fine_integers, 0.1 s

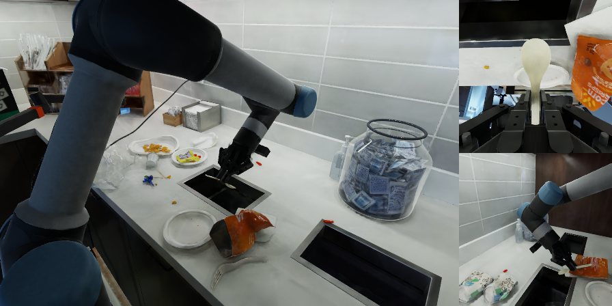R 448 128 112, -77 -2 -64, 2 -100 0, 11. Camera 18 -344 527, 61 64 -47, 72 -69 0
44771,12843,11204,28324,290,-13382,1140

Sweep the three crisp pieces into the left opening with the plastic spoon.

45065,11858,11427,28410,298,-13141,0
